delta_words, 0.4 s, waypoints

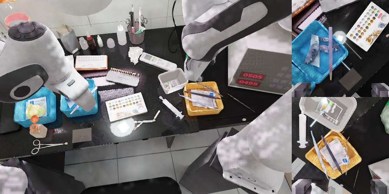R 208 559 419, 29 93 -21, 59 0 81, 75. L -240 565 310, 1 100 -1, 81 -1 -59, 77. Camera 728, 0 88 48, 100 1 0

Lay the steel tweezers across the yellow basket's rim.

R right 1 down 2 near 1 tipaway 0 open 3 L away 1 tipaway 0 open 1
